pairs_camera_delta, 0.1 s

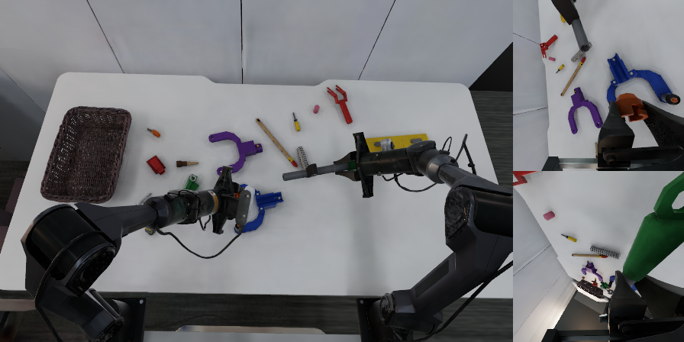R 227 -10 893, -62 7 78, 16 99 4, 22. L -49 69 864, 44 -2 90, -17 98 10, 42. Camera 903, 3 -41 -91

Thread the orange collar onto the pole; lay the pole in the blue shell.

R: grip=-22 | L: position x=+43 y=-25 z=-2 rotation rx=-9.3 ry=+15.0 rz=-13.6 grip=-42
